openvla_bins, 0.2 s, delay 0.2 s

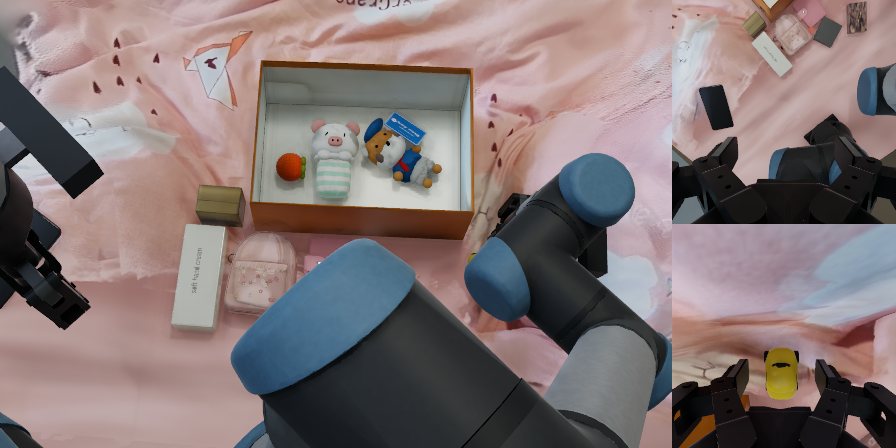R 217 52 1091, -17 31 93, -9 94 -33, 59. L -236 32 634, 0 33 94, 70 67 -23, 85. Camera 1071, 0 -33 -94

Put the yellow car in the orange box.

128 128 128 128 128 128 0 128 128 128 128 128 128 255
